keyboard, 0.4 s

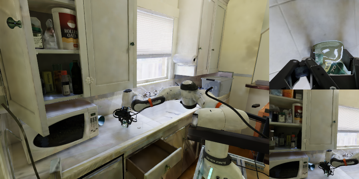R -87 612 1148, -10 98 17, -93 -15 35, 52. Camera 632, 0 24 97, 100 0 0

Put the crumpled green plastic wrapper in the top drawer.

> x40
